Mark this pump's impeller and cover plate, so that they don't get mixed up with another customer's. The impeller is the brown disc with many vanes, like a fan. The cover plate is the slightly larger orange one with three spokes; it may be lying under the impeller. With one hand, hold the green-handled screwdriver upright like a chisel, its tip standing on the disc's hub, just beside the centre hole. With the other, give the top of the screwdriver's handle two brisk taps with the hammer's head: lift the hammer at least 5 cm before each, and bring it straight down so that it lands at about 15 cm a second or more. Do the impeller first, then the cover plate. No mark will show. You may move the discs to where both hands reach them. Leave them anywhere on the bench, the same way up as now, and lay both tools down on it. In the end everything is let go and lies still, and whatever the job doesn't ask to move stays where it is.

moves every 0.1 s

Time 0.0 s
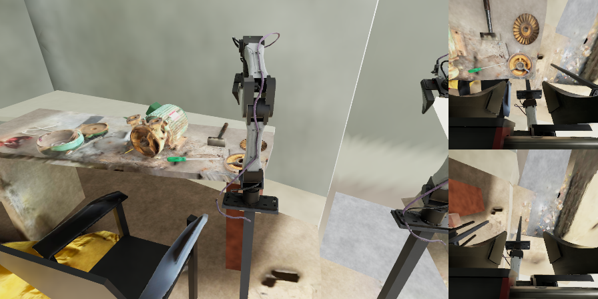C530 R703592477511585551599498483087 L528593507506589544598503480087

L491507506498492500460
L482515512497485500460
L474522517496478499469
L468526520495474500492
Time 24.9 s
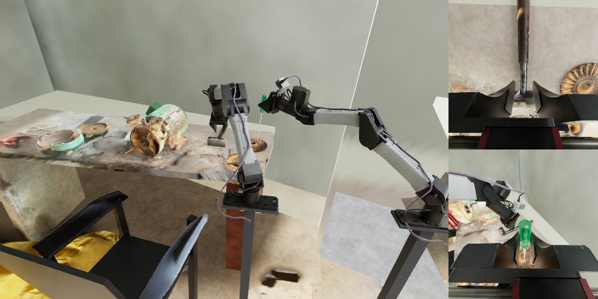C530 R543605546430486571571501570022 L496653566508587548598503479042

L499495501
L499495501
L499495501
L499496501
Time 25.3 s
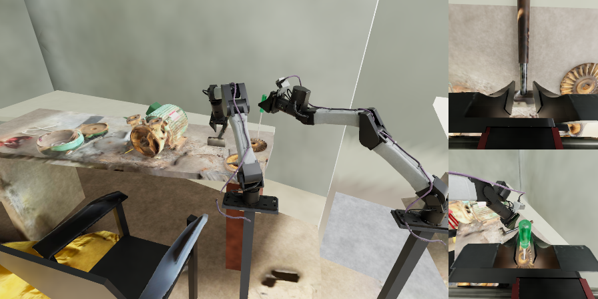C530 R543605546430486570571501570022 L496653566508587548598503479042

L500497500
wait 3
L500507501
L501515502
L501522504
L501528505
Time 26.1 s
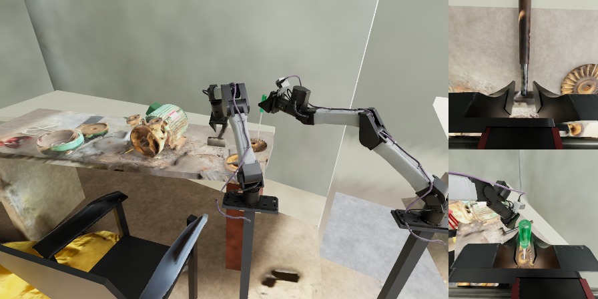C530 R543605546430486570571501570022 L495654566507587549598504479042

L501527504
L501526503
L501522503
L501520503
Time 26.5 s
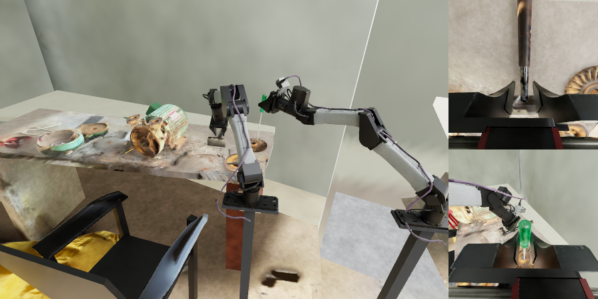C530 R543605546430486570571501570022 L496659567507587548598504479042

L501520503
L501520503
L501517502
L501516501
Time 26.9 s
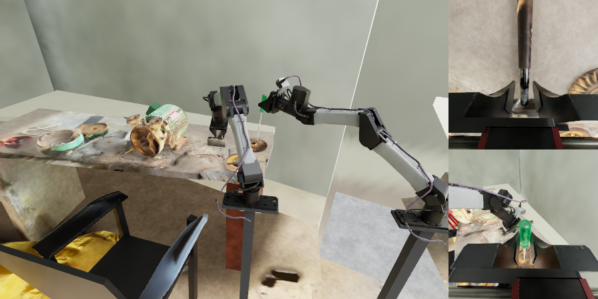C530 R543605546430486570571501570022 L495662567507587548598504479042

L501517501
L501517501
L501518500
L501516500500500499460
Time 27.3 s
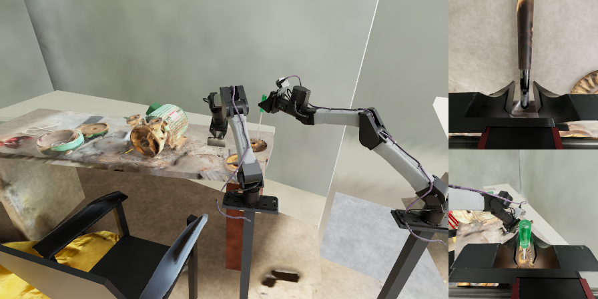C530 R543605546430486570571501570022 L496664567507587548598504479032

L501514500500500499460
L501512501500500500477
L500512501500500500480
L500512501500500500480
L500512501500500500480
L500512501
L500512501
L500511501
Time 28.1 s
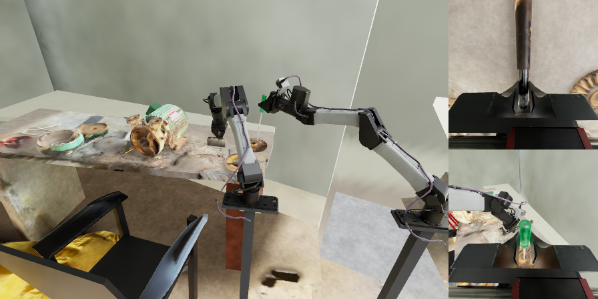C530 R543605546430486570571501570022 L496664567508587549598503479021

L500511501
L500511500
L500511499
L500511499
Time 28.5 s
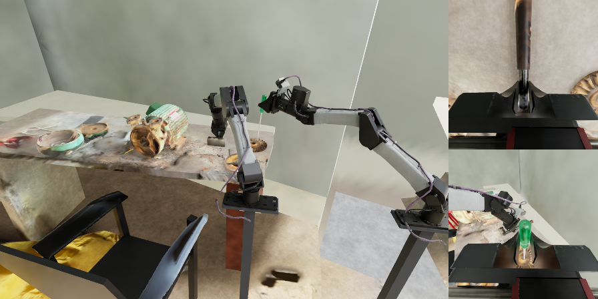C530 R543605546430486570571501570022 L496664568508587549598503479021

L500511499
L500500500500500500490
L499472502503500499490
L499435501505500499490
L500400498508500498490
L501374495512500498490
L500384502516500499490
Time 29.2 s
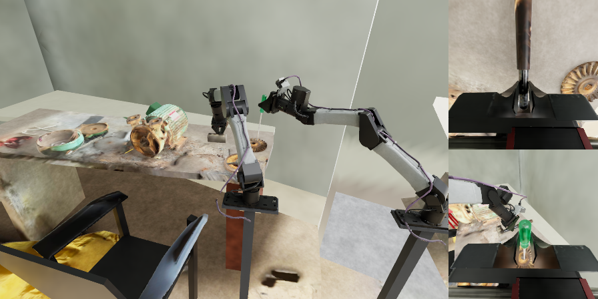C530 R543605546430486570571501570022 L497656564509590543598500479021

L502399506518501500490
L502401504519501500490
L502407505519501500490
L501408509520501500490
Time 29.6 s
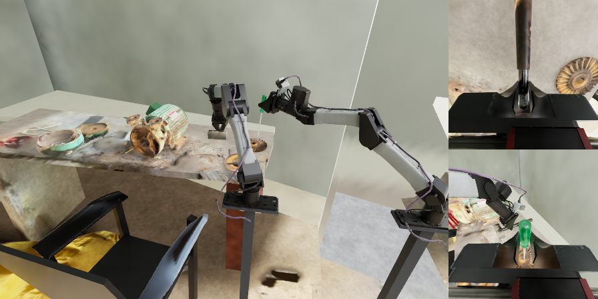C530 R543605546430486570571501570022 L497653562510591540598499479021

L500408512522501501490
L499408514522501501490
L499409514522501501490
L499410514522501501490
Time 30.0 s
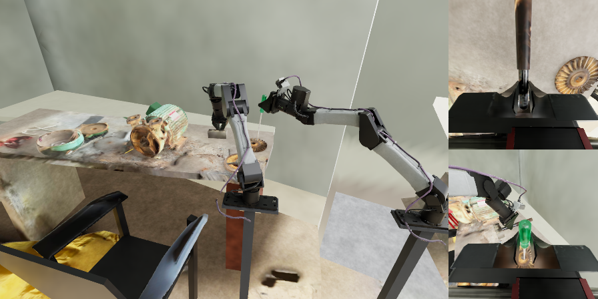C530 R543605546430486570571501570022 L497651562510591541598499478021

L499412514522501501490
L499414512522501501490
L499415512522501501490
L500414513522500501490
L501413514523499500490
L502410516524496498490
L504408518526493496490
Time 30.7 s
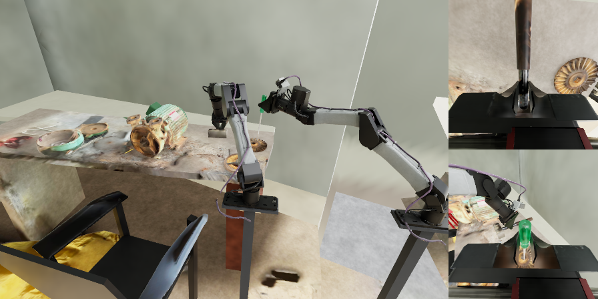C530 R543605546430486570571501570022 L498650562510591541598498481021

L506405520528490493490
L509402523530488491490
L511400525531486489490
L513397527533485486490
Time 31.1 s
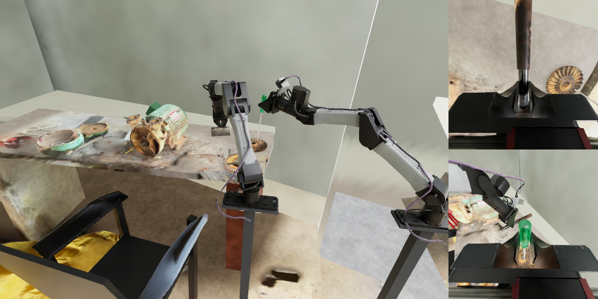C530 R543605546430486570571501570022 L499646564510587547599491494021

L514394528534483484490
L511398526532488488490
L513393527534488486490
L509397525532492490490
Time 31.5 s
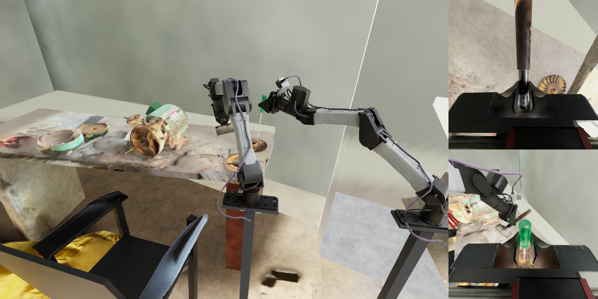C530 R543605546430486570571501570022 L501643567511583555597480510021

L508400521530496493490
L511393523533494490490
L510395521532495492490
L509396520531497494490
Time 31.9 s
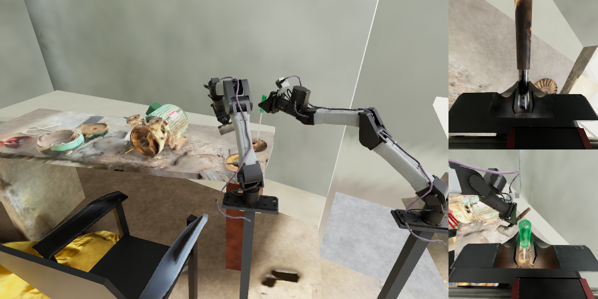C530 R543605546430486570571501570022 L503641568512581558594473519021

L507397520530500497490
L512390522534496492490
L512391521533497492490
L511392520533499494490
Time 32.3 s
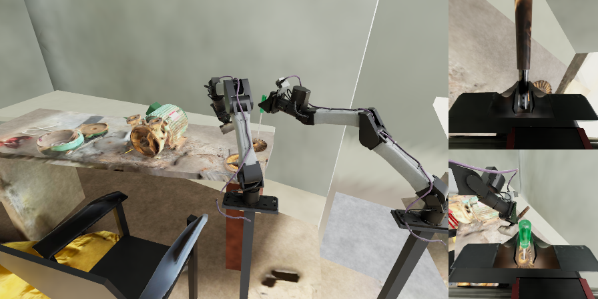C530 R543605546430486570571501570022 L503639569512579561591467524021

L509394520532502497490
L508397519531503499490
L507399517530503500490
L513389518533498492490
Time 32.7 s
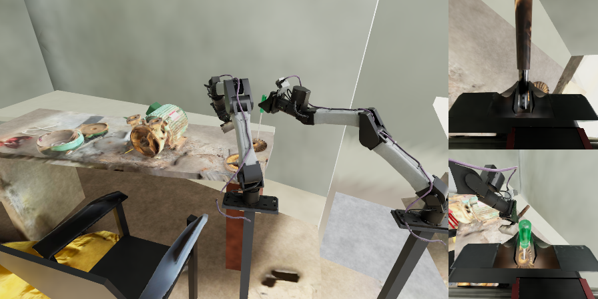C530 R543605546430486570571501570022 L504638570513577562590465526021

L513389517533499493490
L512390517533500494490
L510391518533502498490
L509393518532503499490
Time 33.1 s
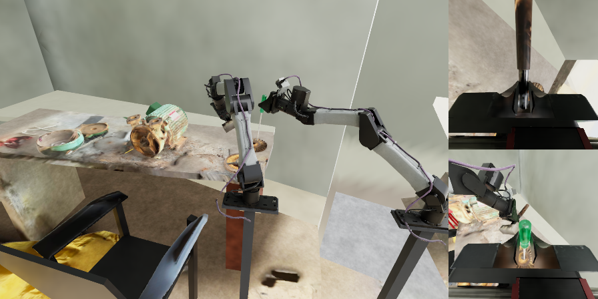C530 R543605546430486570571501570022 L504636570513575565587460529021

L509396516531504500490
L509397515531504500490
L509397515531504500490
L509397515531504500490
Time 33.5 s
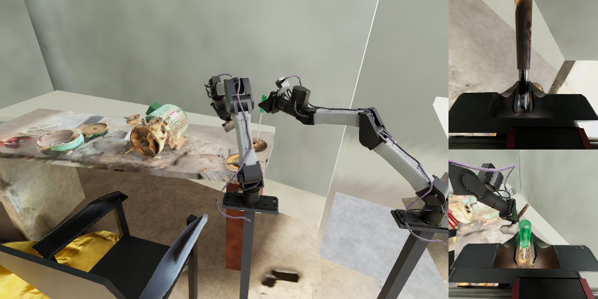C530 R543605546430486570571501570022 L504636570513575565586459530021

L509396516531504501490
L508395516531505501490
L508395516531505501490
L509395516531505501490
L509395516531505501490
L508395516531505501490
L508395516531505501490
L509395516531505501490
L508395516531505501490
L508395516531504501490
L508395516531504501490
L508395516531505501490
L508395516531504501490
L508395516531505501490
L508395516531505501490
L508395516531504501490
L508395516531504501490
L508395516531504501490
L508395516531504501490
L508395516531504501490
L514386517534500493490
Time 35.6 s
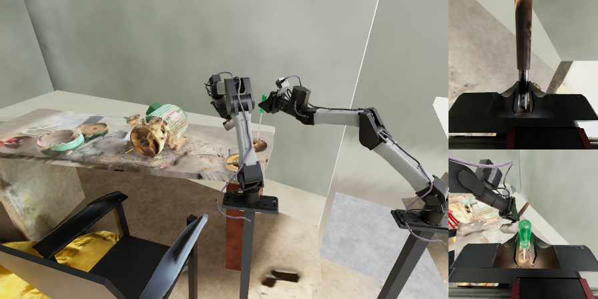C530 R543605546430486570571501570022 L505631571515572568585456528021

L518384516535495485490
L521388513534492479490
L523400508531491474490
L524412503527492471490
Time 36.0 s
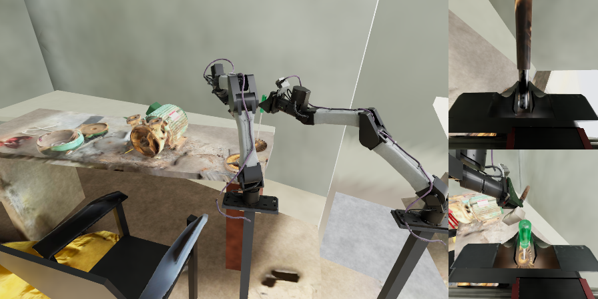C530 R543605546430486570571501570022 L510611573519553583572435525021

L524417500525493470490
L523415498525495470490
L522408495527496471490
L521400491529497472490
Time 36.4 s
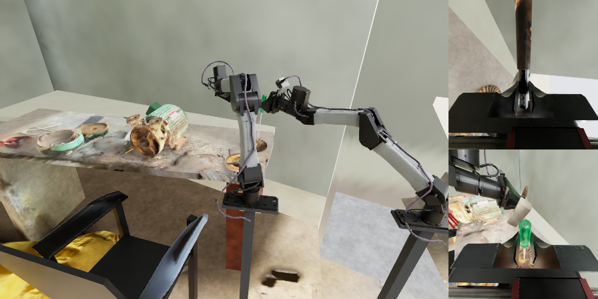C530 R543605546430486570571501570022 L515605572525543587545416528021

L520397487530498474490
L519398485529500475490
L518402483529501477490
L516409481527502479490
